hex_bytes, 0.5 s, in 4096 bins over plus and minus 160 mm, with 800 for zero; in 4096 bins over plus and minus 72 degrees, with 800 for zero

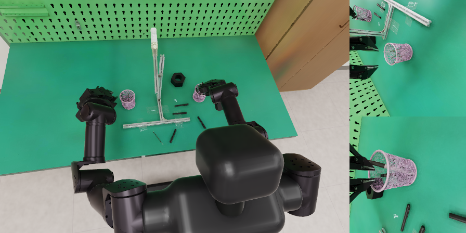R 283 1039 694, -30 79 53, -87 0 -50, 17. L -217 949 540, 30 79 54, -75 -16 64, 29. Camera 1154, 10 90 42, 99 -11 0

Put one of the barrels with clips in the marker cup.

87CAD76597CC8EF4C5C08800800800800800800BC9
